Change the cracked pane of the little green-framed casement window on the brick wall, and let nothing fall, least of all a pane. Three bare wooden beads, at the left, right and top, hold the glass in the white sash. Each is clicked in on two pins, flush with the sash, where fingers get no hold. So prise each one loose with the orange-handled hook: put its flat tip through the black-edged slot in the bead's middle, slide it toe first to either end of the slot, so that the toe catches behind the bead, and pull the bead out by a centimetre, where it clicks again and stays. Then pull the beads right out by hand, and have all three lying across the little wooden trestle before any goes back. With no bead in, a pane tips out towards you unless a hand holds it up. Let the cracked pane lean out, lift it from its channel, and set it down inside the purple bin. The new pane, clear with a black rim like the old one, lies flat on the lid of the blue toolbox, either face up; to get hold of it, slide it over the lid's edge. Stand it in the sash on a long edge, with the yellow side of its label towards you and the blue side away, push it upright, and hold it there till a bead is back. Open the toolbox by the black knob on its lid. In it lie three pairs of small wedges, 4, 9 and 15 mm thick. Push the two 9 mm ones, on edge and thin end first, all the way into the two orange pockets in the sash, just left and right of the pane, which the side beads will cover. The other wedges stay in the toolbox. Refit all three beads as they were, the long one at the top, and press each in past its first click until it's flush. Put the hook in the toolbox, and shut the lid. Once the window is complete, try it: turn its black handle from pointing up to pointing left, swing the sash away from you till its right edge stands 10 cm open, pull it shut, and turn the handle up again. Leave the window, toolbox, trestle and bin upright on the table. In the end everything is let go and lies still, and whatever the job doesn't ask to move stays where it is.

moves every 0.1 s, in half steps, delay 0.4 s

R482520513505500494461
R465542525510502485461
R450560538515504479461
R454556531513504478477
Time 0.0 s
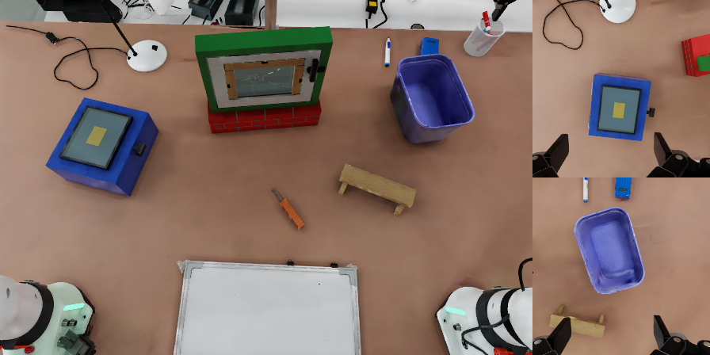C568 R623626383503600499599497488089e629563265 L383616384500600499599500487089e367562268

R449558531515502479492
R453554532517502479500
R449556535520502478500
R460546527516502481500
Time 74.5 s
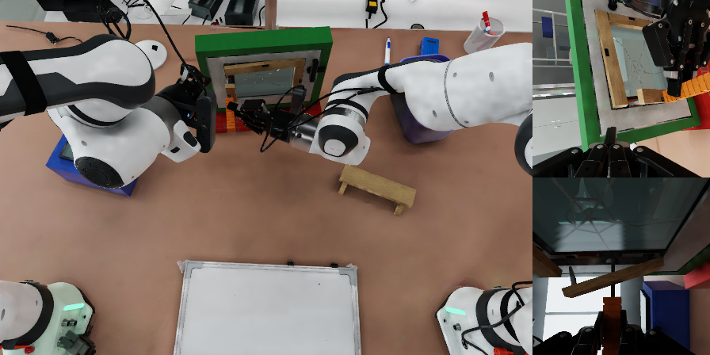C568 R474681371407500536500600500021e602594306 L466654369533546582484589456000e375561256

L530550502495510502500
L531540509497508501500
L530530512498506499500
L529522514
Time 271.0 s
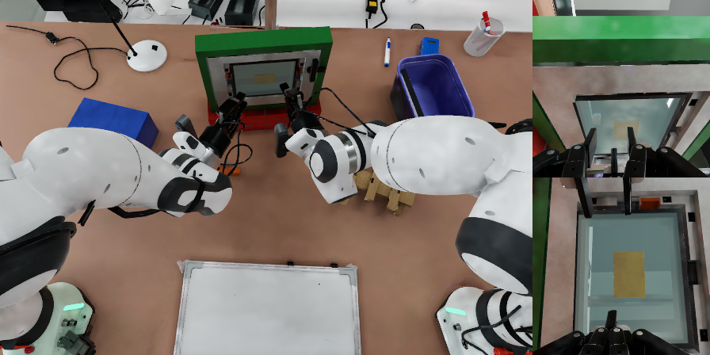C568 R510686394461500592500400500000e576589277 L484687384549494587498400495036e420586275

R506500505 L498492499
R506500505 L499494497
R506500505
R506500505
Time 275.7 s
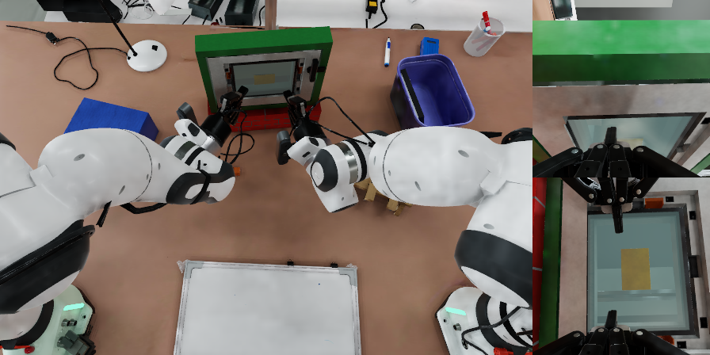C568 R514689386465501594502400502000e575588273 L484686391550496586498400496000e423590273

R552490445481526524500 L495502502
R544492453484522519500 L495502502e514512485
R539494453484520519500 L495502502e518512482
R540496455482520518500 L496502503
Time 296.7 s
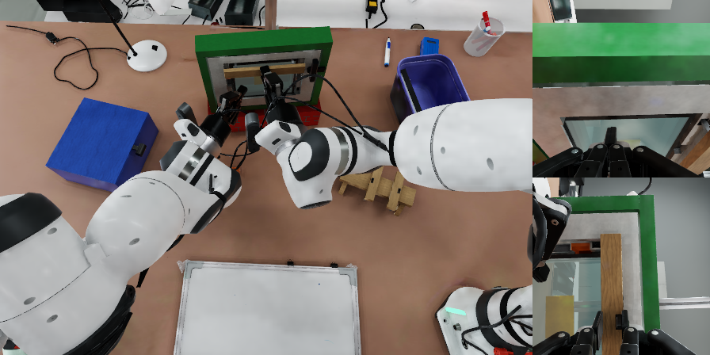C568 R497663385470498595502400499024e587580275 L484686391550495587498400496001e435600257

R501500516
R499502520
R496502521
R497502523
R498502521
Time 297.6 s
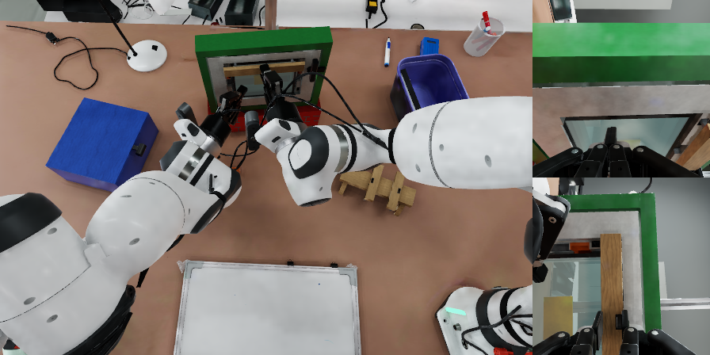C568 R497663387470498595501400499024e587580276 L484686391550495587498400496001e435600257

R500502504
R500502504
R500502504
R500502504
R500502504
R500502504
R500502504
R500502504
R501502512
R501502516
R500502522
R500502527
R499502524
R500502518
R499502502
R501502494
R501502494
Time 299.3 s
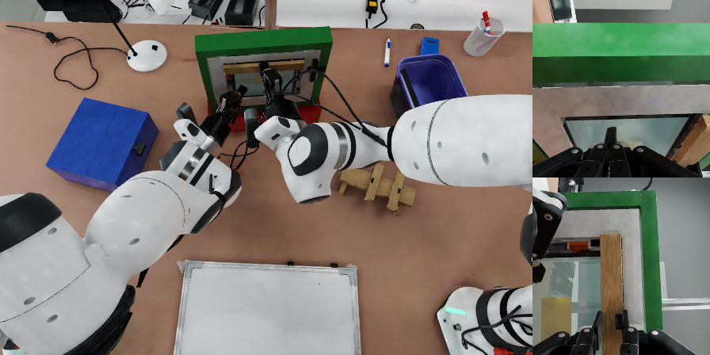C568 R497663390470498595501400499024e586581277 L484686391550495587498400496001e435600257

R501502494
R501502494
R501502494
R501502494
R501502494
R501502494
R501502494
R501502494
R502500483500502500514
R504500475500502500509
R504500469500502500509
R505498471
R511492474
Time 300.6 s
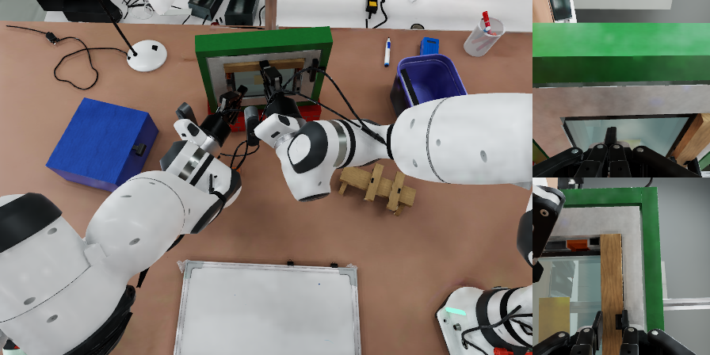C568 R497663390470498595501400499024e586581277 L484686391550495587498400496001e435600257

R515486479
R518484478
R520482474
R521480477500504500500
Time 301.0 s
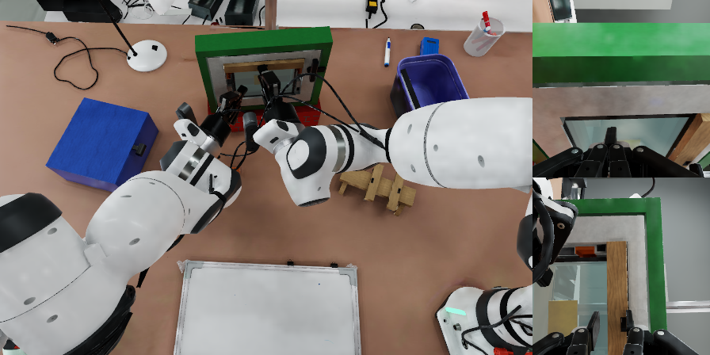C568 R495665386468499595501400499033e586581276 L484686391550495587498400496001e435600257

R521478481
R521478486
R519478489
R516482490
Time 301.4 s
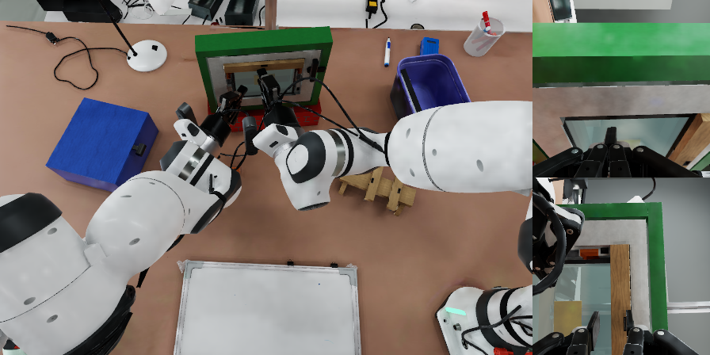C568 R495665384468499595500400499033e586581276 L484686391550495587498400496001e435600257

R515482492
R513484491
R510488494
R505492494
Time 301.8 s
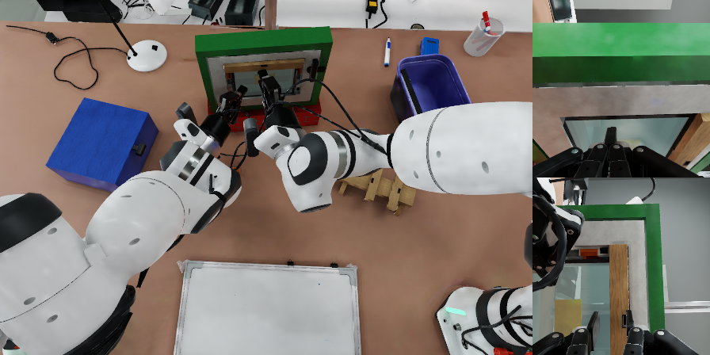C568 R496665384468499595501400499033e587580275 L484686391550495587498400496001e435600257

hold
hold
R498504504
R498504504500500500467
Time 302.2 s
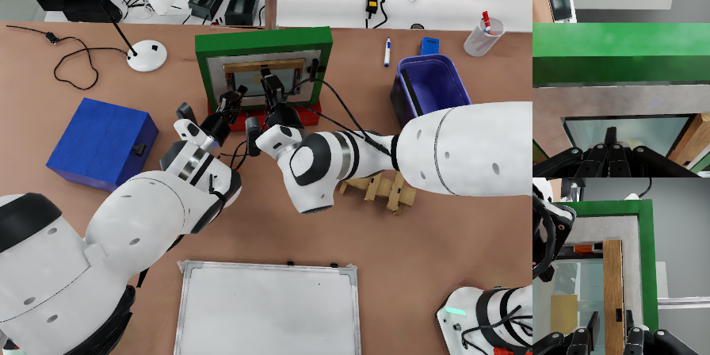C568 R498662382470499595501400500033e588578274 L484686391550495587498400496001e435600257

R498504504500500500467
R498504504500500500468
R498504504500500500483
R498504504
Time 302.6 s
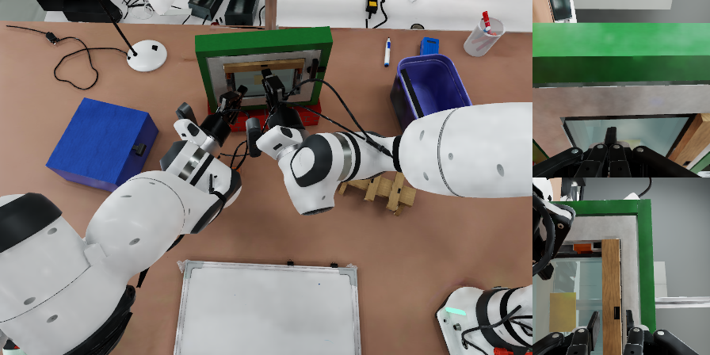C568 R498662382470499595501400499032e588578274 L484686391550495587498400496001e435600257

R498504504
R498504504
R498504504
R498502504
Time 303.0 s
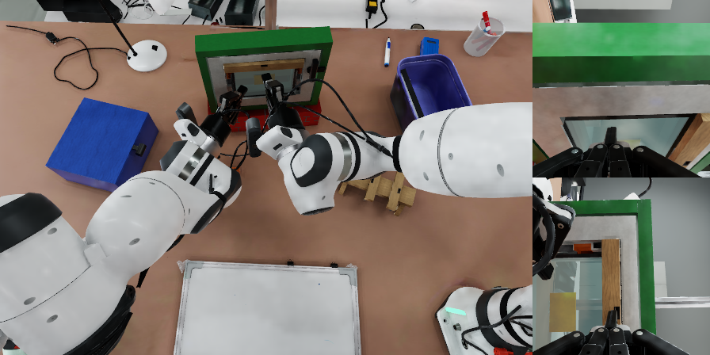C568 R498662382470499595501400499000e588578274 L484686391550495587498400496001e435600257

R498502504
R498502504
R498500504
R496500503
R496498503
R496500509
R495500515
R496502521
R495504524
R495504524
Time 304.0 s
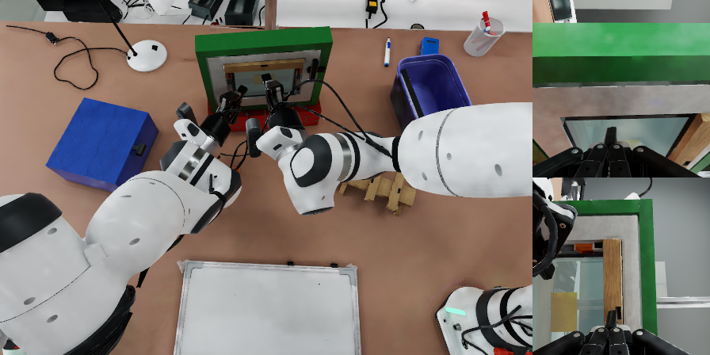C568 R498663382470499595501400499000e588578274 L484686391550495587498400496001e435600257

R492504525
R492504525
R490504524
R490504524
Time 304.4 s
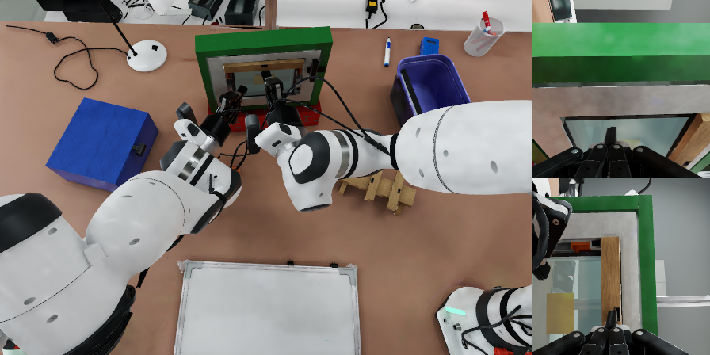C568 R498662385471498596501400498000e587579275 L484686391550495587498400496001e435600257

R490504524
R490502529
R490502533
R491502536
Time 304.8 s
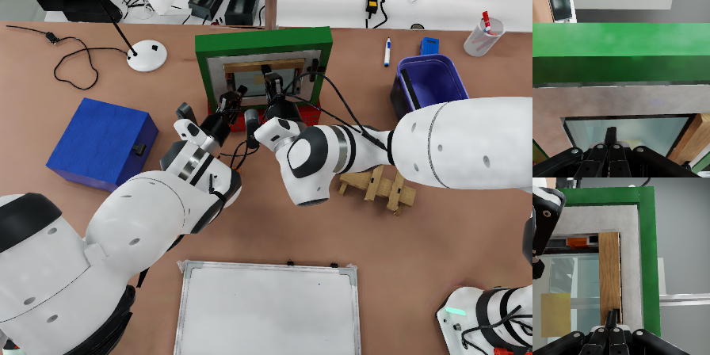C568 R498662388472498596502400498000e586580276 L484686391550495587498400496001e435600257

R491502536
R490504533
R491504536
R491504536
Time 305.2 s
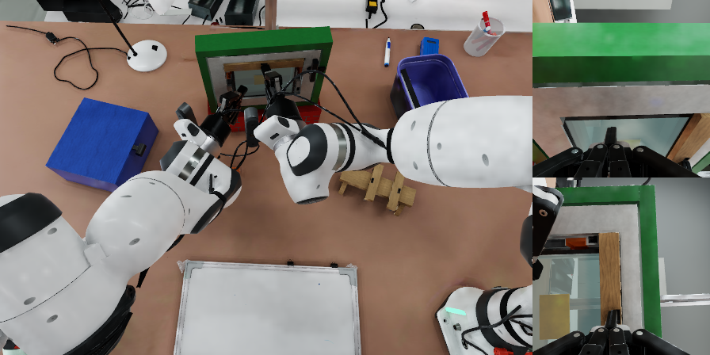C568 R498662390472498596502400499000e586581277 L484686391550495587498400496001e435600257

R492504534
R492504534
R492504534
R492504534
R492504534
R492504534
R492504534
R492504534499496497538 L483504476
R492504534499496497538 L469504451
R492504534499496497537 L454506426499498497500
R500500500500500500525 L500500500500500500500
R500500500500500500513 L500500500500500500500
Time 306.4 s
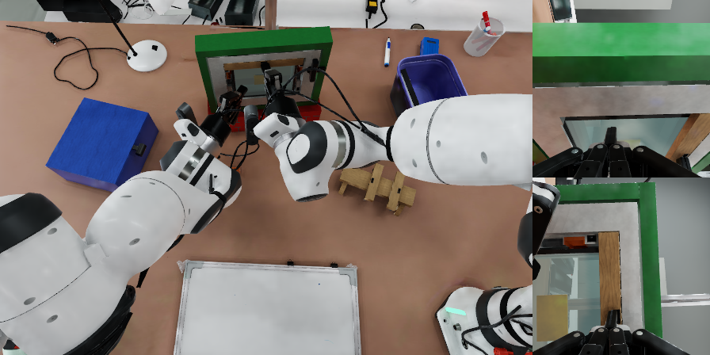C568 R498662390472498596502400499000e586581277 L484686391550495587498400496001e435600256

L505496512
L500504504
L501512494
L501512494
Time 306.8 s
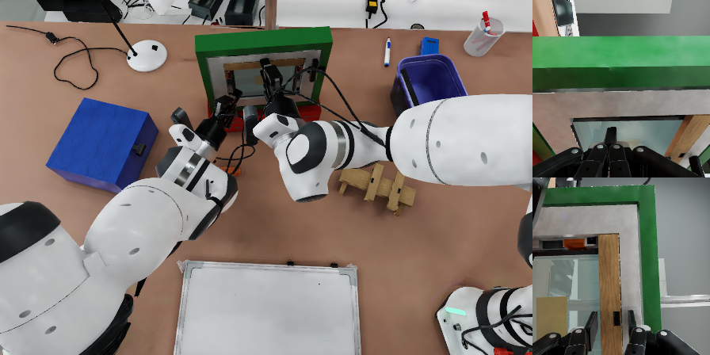C568 R497662390472498596502400499038e586581277 L481685390548494588497400495001e435600254

L501512494
L498512463
L495512433
L495512433
L482510411
L468502399
L458496401499500502500
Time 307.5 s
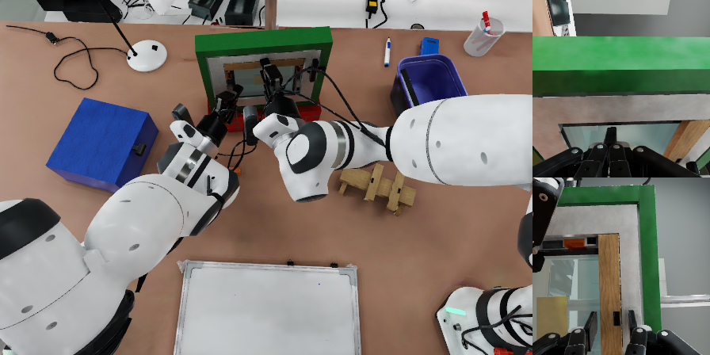C568 R497662390472498596502400499038e586581277 L481685391547494588497400495000e435600254

R508500470 L435496410493492492500
R518502442 L419498424488482483500
R519502436 L427498441487482482500
R524500411 L429500458484480479500
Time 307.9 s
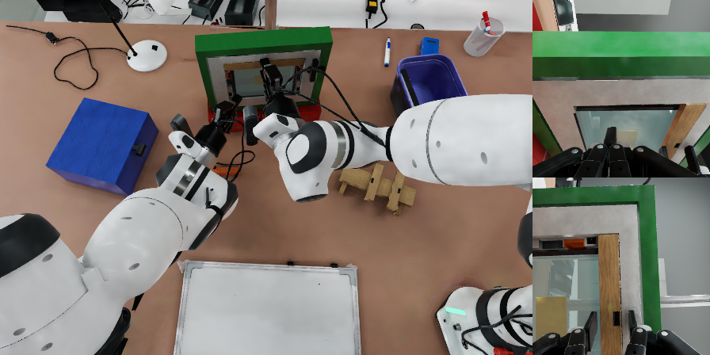C568 R497662390472498596502400499038e586581277 L479686382547494588497400495000e434599249

R528494398499502502500 L435502470483480476500
R532490400 L444504474485480477500
R530492394499502502500 L444508479483480476500
R529494392498504499500 L442512482480478477500
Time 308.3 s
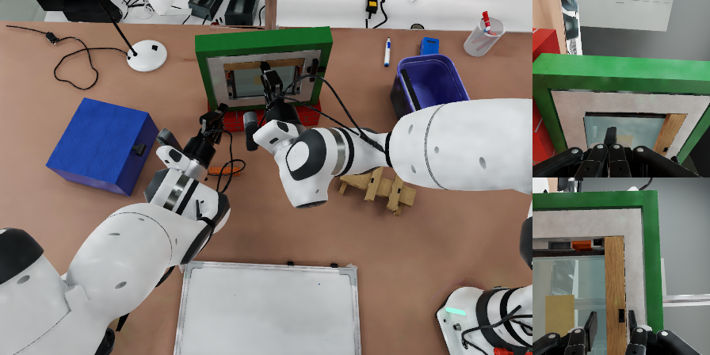C568 R497664384472498596501400498038e586580275 L469687378538494592490401497000e432596245

R528496395 L443514485480478477500
R525498392498506499500 L441514484478478476500
R526498390 L442516482478476473500
R525498396501506498500 L445516480478478476500
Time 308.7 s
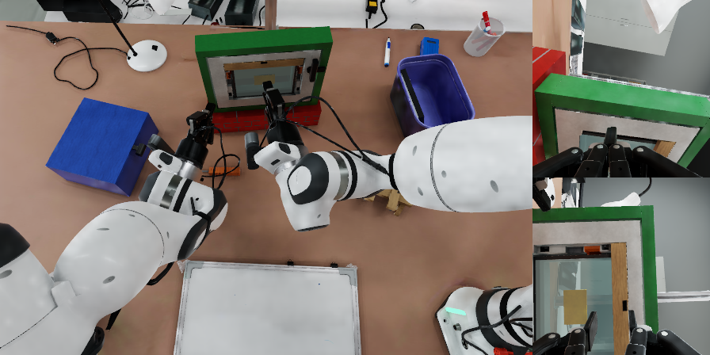C568 R499665372474498597502400499038e587577271 L460686379527494596479402500000e430593247

R526498394 L446516478479478474500
R526498394501506498500 L445516475479478474500
R526498399 L448516474479478474500e441438542
R522516419499514497500 L444516472478474471500e436436544
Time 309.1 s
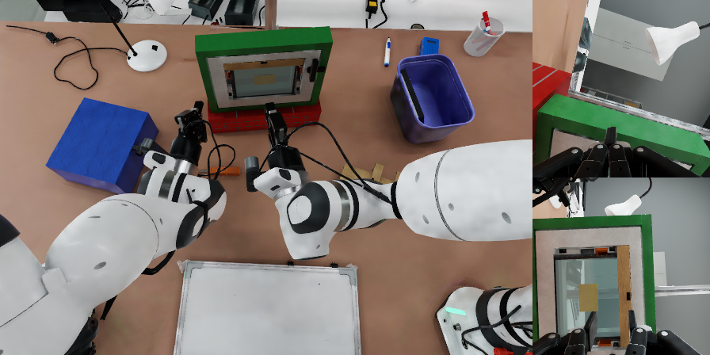C568 R500667358477499597502400500038e587576266 L452687381514497599467406502000e428591249

R519536440498524495500 L439518470476472468500
R513532464500520496500 L436516468476468463500
R503524481499512497500 L435516465477468462500
R496516496501506498500 L436514462477466462500
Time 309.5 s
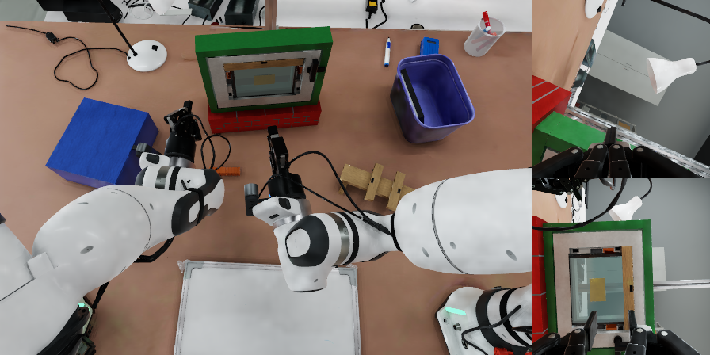C568 R502670344482499598502400500038e586576262 L444689382502501600454411502000e426588252

R500506500 L438516458477468462500
R500498500 L442516455478468460500
R501496498 L444514455478468460500
R502496496 L447512454478468460500
